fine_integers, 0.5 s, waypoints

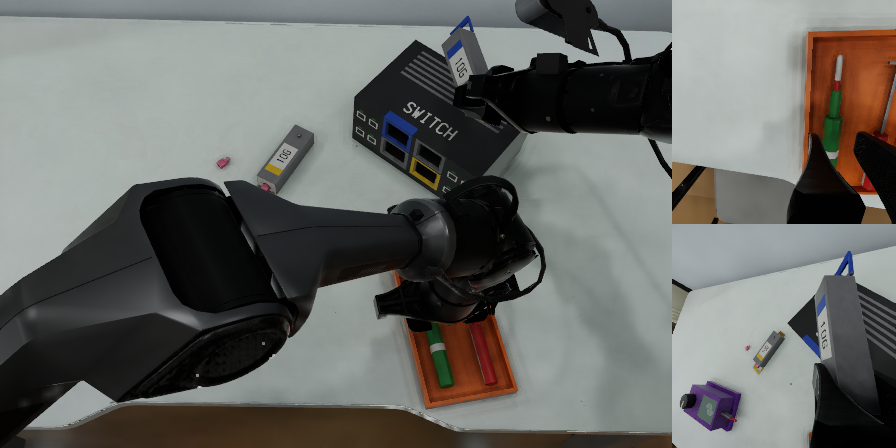R 429 -152 195, 55 53 -65, 20 -83 -52, 24. L 243 -115 50, 6 4 -100, 18 -98 -2, 31. Camera 1 0 707, 48 -1 -88, 0 -100 1
42908,-15245,19527,-24191,-267,-8128,2400,24318,-11499,5030,-30975,-2768,-966,3138

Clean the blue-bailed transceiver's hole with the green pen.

42708,-15128,19269,-24109,-362,-7993,0,24532,-12080,5669,-31176,-2636,-1365,3208
